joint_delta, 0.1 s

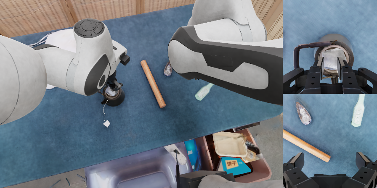R joints 7 -14 -1 -148 0 134 8, 422 -209 202, 0 0 -100, -74 -67 0, 85. L joints -2 11 -20 -139 9 150 -25, 463 64 95, 2 0 -100, -75 -66 -2, 23. Camera 140 5 747, 37 -8 -92, -19 -98 1

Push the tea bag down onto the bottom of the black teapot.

R500500500500500500500499 L501506499497491495497477
